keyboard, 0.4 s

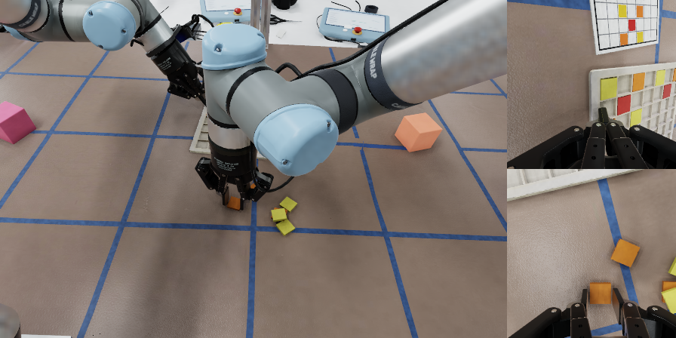R -20 483 349, 0 100 0, 95 0 -30, 32. L -105 479 659, 54 84 -5, 83 -55 -9, 0. Camera 500, 3 75 67, 100 -3 0

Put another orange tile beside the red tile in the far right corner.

-
